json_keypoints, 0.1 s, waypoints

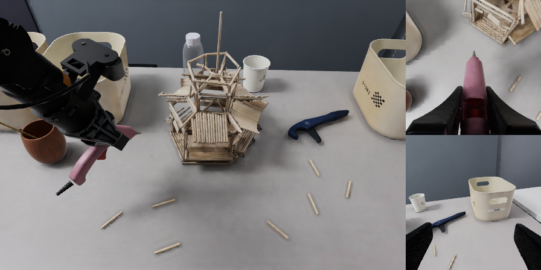R 178 -338 199, 97 -22 -10, -23 -97 -6, 100. L 297 158 147, 41 -20 -89, -55 -83 -6, 25. Camera -18 -2 463, 71 0 -71, 2 -100 1
{"right": {"points": [61.3, -312.0, 210.8, 191.3, -280.1, 202.5, 164.1, -396.5, 194.8]}, "left": {"points": [248.8, 182.5, 253.7, 285.1, 139.7, 145.3, 309.6, 177.0, 148.0]}}

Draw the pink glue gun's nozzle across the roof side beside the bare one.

{"left": {"points": [245.3, 115.1, 315.3, 291.4, 84.4, 208.3, 301.4, 101.7, 209.6]}}
